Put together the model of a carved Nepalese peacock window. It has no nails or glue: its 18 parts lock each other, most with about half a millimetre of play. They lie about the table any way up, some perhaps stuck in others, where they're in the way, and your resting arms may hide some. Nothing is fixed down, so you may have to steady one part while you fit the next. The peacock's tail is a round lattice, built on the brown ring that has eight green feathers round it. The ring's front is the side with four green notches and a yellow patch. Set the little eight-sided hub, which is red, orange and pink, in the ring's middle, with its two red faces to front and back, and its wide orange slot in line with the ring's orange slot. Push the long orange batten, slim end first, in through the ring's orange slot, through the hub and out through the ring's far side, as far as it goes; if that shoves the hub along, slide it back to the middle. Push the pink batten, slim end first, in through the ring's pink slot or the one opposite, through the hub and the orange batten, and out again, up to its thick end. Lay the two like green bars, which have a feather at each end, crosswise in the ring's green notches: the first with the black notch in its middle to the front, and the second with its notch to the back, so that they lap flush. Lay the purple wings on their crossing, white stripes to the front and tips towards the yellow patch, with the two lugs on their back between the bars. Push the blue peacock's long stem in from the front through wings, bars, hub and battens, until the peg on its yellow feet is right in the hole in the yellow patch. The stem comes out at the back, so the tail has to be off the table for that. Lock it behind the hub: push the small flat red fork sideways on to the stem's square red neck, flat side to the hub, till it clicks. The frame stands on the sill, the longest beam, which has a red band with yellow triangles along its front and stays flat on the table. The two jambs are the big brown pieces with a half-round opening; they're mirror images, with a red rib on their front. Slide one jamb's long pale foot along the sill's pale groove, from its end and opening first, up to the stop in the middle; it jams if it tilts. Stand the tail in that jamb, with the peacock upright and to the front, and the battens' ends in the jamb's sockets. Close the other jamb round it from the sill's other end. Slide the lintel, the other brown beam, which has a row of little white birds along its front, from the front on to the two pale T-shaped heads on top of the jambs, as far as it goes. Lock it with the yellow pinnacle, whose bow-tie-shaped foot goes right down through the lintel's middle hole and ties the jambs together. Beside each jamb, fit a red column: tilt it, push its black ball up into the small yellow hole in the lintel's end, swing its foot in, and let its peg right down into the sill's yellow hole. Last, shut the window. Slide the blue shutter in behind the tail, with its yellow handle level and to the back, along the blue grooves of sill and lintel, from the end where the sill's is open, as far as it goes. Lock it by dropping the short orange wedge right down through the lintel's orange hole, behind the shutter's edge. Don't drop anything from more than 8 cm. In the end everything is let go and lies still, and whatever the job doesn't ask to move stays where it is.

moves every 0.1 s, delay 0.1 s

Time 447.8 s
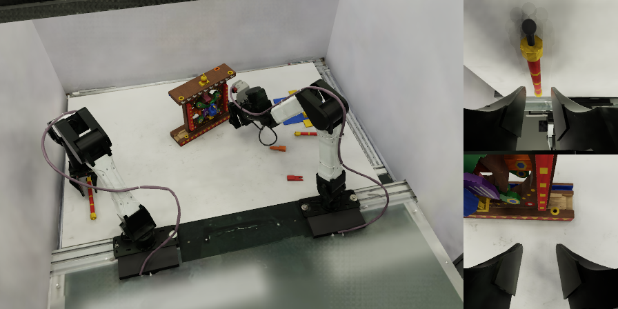C551 R502771512444551565576501565049 L377781431510596474595499531037

R499498500 L498496503
R499498501 L500499502
R499498500 L502501499
R499498500 L502501499
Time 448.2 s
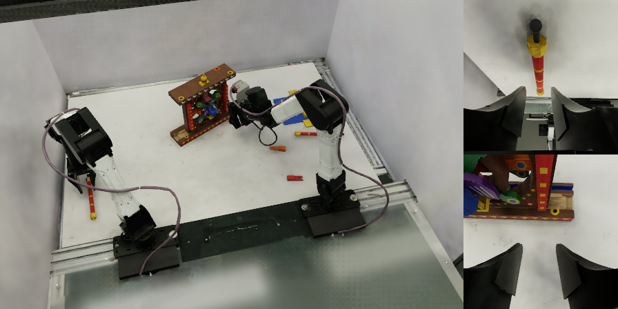C551 R502771512444551565576501565049 L376779433507597476595500531037

R499498501 L502501499
R499498501 L502501499
R499498501 L502501499
R499498501 L502501499
R499498501 L502501499
L502501499
L502501499
R499498501 L502501499
R499498500 L502502499
L502502499
L501502499
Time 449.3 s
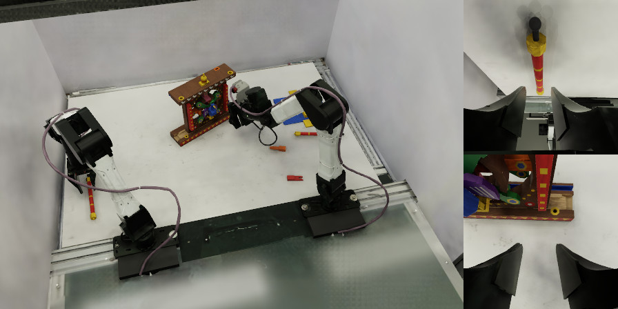C551 R502771512444551565576501565049 L376779432508597476595500531037

L501502500
L501507498500500500506
L501511497500500500506
L501514496500500500505
L502516496
L501517496
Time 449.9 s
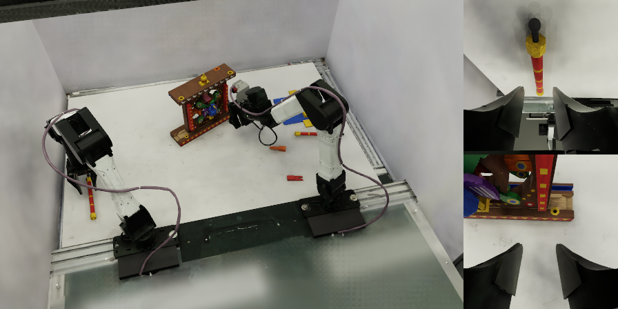C551 R502771512444551565576501565049 L377780432508597476595500531042

L500517497
L500517497
L500517497
L500514497
